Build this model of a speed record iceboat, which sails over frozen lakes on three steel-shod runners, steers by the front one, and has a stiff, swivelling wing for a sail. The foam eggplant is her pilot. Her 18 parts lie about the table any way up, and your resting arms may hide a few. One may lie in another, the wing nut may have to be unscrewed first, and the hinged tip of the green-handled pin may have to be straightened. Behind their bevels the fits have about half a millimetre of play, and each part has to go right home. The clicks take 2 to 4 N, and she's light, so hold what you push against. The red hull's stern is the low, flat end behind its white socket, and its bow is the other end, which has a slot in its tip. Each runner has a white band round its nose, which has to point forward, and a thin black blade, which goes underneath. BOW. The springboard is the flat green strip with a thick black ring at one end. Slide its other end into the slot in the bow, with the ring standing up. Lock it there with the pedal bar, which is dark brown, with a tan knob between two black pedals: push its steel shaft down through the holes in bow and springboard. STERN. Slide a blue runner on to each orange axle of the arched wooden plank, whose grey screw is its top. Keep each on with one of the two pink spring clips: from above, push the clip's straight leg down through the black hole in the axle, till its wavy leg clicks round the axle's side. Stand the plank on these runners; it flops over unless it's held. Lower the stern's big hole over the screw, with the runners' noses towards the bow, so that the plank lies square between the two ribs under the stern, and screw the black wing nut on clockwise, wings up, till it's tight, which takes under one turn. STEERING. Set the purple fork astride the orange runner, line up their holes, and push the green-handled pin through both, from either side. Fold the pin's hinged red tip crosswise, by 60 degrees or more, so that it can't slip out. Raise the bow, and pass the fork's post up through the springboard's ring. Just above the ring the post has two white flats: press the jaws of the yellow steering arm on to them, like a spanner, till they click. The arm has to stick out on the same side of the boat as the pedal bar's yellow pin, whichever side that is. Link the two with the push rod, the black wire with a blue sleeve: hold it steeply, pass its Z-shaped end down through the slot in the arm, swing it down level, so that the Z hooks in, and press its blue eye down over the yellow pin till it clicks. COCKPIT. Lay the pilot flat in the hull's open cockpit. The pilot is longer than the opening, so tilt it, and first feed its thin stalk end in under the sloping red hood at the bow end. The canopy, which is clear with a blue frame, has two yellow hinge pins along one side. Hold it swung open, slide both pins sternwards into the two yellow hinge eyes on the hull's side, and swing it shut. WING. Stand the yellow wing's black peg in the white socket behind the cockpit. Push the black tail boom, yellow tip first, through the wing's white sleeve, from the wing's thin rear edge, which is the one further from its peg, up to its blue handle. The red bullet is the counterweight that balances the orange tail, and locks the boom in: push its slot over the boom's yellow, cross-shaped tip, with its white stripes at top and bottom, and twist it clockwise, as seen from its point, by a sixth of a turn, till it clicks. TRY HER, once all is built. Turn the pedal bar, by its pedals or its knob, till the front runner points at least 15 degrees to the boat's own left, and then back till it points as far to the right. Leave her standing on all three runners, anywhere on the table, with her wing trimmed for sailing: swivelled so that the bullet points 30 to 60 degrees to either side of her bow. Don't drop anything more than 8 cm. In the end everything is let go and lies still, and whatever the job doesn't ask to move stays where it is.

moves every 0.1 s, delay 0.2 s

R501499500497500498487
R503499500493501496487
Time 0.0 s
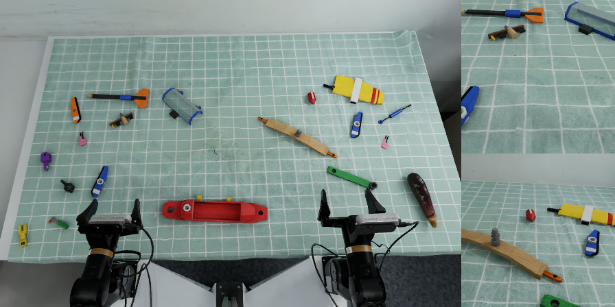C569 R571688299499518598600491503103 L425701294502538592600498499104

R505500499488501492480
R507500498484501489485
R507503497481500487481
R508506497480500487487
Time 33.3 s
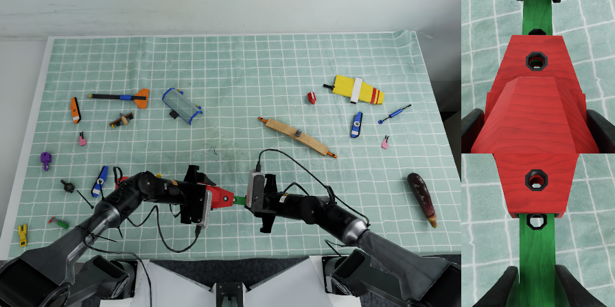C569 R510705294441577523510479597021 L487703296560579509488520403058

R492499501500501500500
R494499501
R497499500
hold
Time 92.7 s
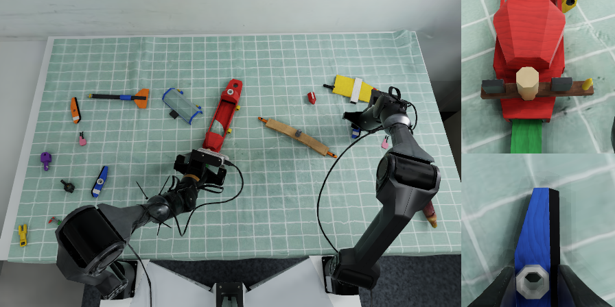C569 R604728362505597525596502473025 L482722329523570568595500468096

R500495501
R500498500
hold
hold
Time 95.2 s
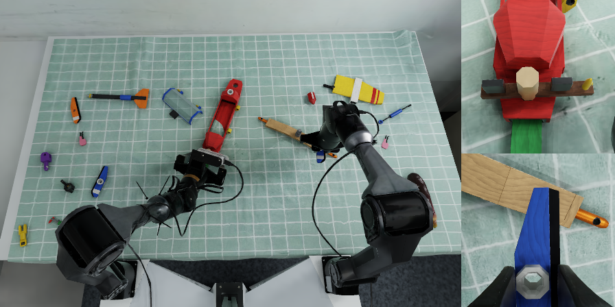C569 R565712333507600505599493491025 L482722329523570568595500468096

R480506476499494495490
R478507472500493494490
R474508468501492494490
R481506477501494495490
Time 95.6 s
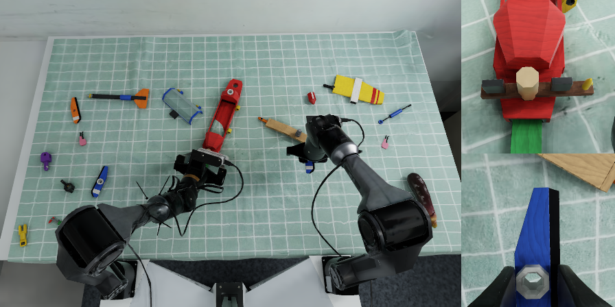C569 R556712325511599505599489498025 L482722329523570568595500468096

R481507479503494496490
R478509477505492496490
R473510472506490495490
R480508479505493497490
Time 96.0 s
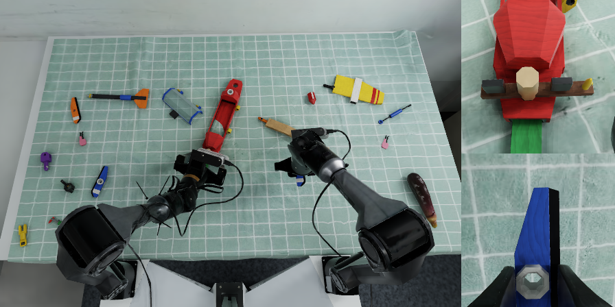C569 R548713316515599507599484505025 L482722329523570568595500468096

R480509481507493498490
R476510479509491500490
R470512476510489500490
R467512477511488503490
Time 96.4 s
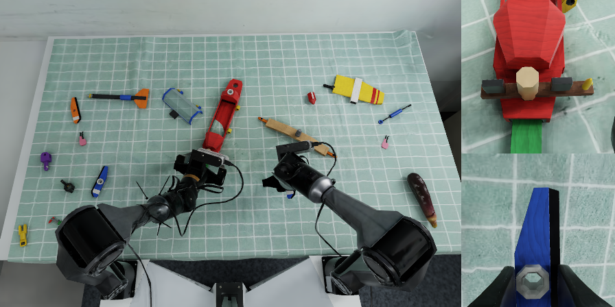C569 R539715307517597517597481514025 L482722329523570568595500468096

R465512478511489505490
R466511480510489506490
R464511481509490508490
R463511481507490509490
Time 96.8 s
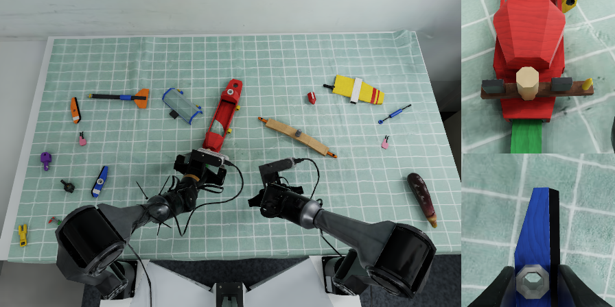C569 R528718300509595530596483524025 L482722329523570568595500468096

R463511481506490510490
R475510487504493507490
R480513488502494505490
R482516488501494504490
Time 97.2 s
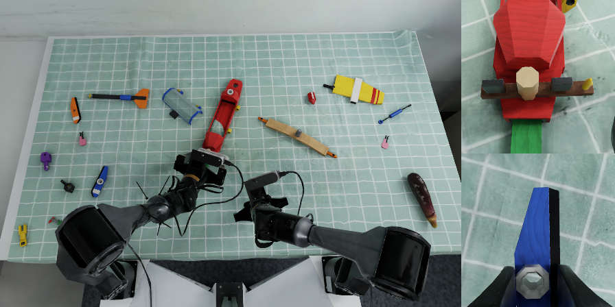C569 R515719294494592538594493532025 L482722329523570568595500468096

R482517487501494504490
R484516487501494504490
R489513490500495502490
R494515492500497500490
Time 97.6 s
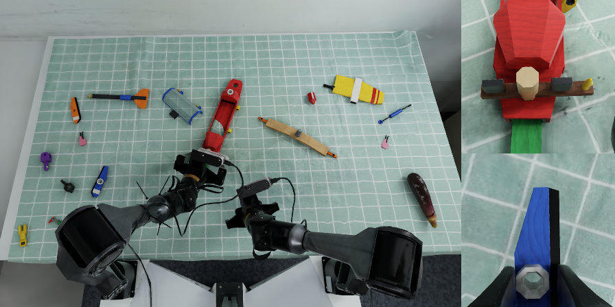C569 R509721292486591539593499536025 L482722329523570568595500468096

R499517494499497499490
R501518495
R502518496499498498490
R502516496500498498490
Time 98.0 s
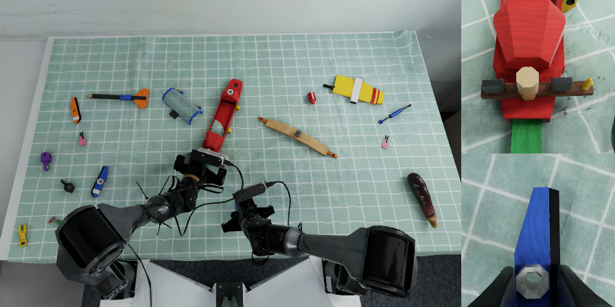C569 R507724290483591539593501537025 L482722329523570568595500468096

R503515496500498497490
R504515496499498497490
R504513495499498497490
R504511495499497498490
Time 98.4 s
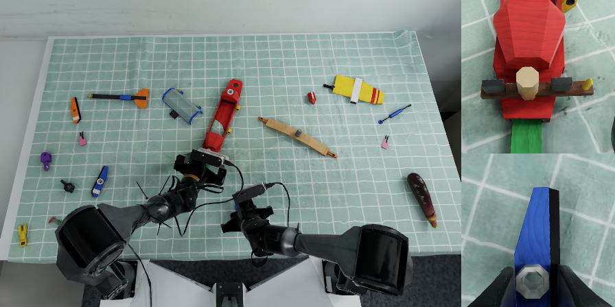C569 R506726291484590540593501536025 L482722329523570568595500468096

R504510496499498498490
R504510496499498497490
R504509496499498497490
R504509496499498497490
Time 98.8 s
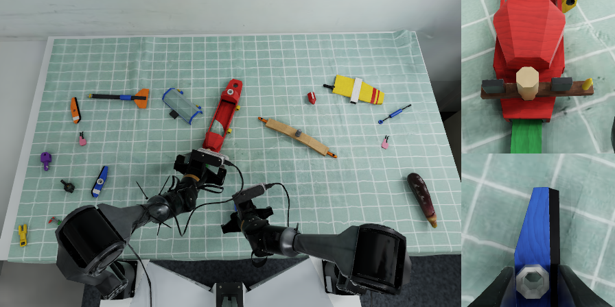C569 R506727290483590539593501537025 L482722329523570568595500468096

R503507497
R502504497
R501502498
hold
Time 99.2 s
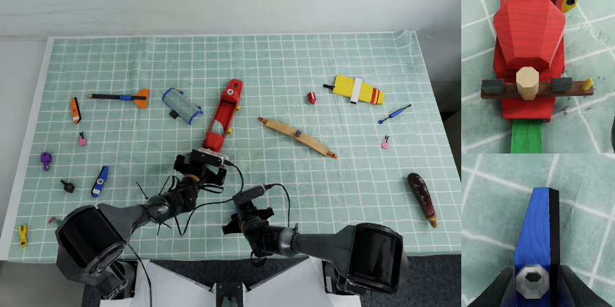C569 R507729290485591538593499538025 L482722329523570568595500468096

R501501500500500500517
R501501500500500500517
R501501500500500500511
R500500500
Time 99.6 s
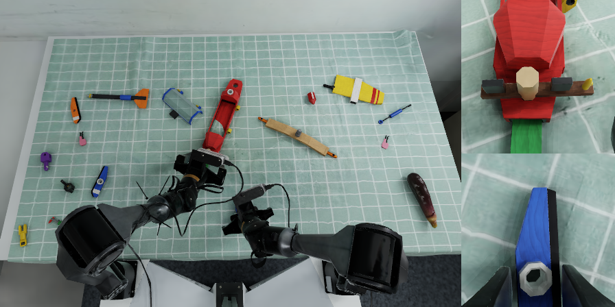C569 R507729290485591538592499539035 L482722329523570568595500468096

hold
hold
hold
hold
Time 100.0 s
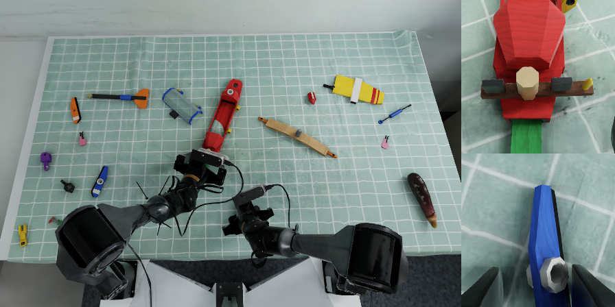C569 R507729289484591538592500539041 L482722329523570568595500468096

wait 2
R500495498
R501490496
R504477495
R508465495501502500500
R515455508500507498500
R520450521499510498500
R528452534497513497494
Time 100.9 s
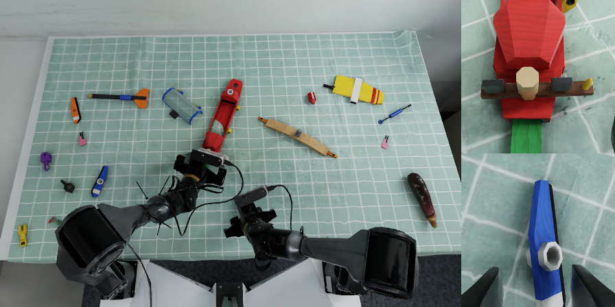C569 R509721288485591539593499538041 L482722329523570568595500468096

R534457541495514496494
R533467539494513497495
R530475535495510498500
R527479532495509500500
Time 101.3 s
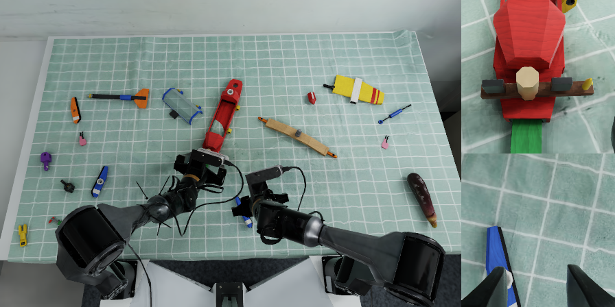C569 R518708301495593537597496523035 L482722329523570568595500468097

R517484521497506501500
R518487521497506501500
R522488524497507501500
R528488530497508500500
